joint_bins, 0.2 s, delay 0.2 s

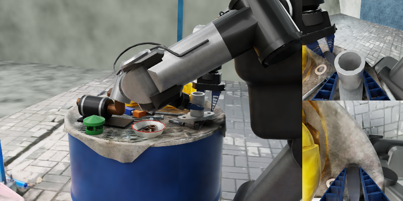R joints -80 -87 96 -133 105 -62 -118, 246 -254 10, 0 0 -100, -99 -11 0, 29. L joints -61 30 -62 -74 -50 -70 5, 241 -105 64, -56 -74 -38, -79 61 -1, 47. Camera -121 973 430, 42 -86 -29, -90 -44 0

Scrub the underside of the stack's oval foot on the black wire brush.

128 128 128 128 128 128 128 24 128 124 125 124 124 136 122 6
